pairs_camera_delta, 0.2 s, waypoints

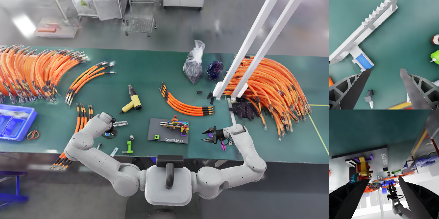R 294 208 1329, -86 20 48, -18 75 -64, 58. L -417 178 1366, -6 40 92, 86 49 -16, 58. Camera 1395, 1 -48 -88

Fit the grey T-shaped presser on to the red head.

R: position x=+0 y=+0 z=+0 rotation rx=+0.0 ry=+0.2 rz=+0.0 grip=+1 | L: position x=-100 y=+74 z=+4 rotation rx=-2.3 ry=-5.4 rz=-8.4 grip=+1
